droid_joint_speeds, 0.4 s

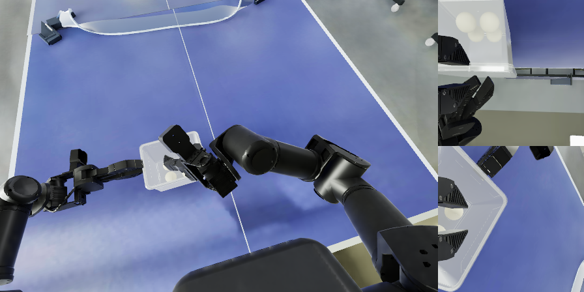R joints -44 -24 52 -121 -101 55 -69, 430 80 145, 58 42 -70, 59 -81 0, 32. L joints -43 55 -43 -66 94 79 -56, 424 187 133, 2 -100 -7, 0 -7 100, 27. Camera 148 12 747, 41 -12 -91, -27 -96 0

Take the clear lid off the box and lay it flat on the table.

[0.00, 0.00, 0.00, 0.00, 0.00, 0.00, 0.00, 0.71, -0.06, 0.09, -0.09, -0.06, 0.25, -0.01, 0.20, 0.84]
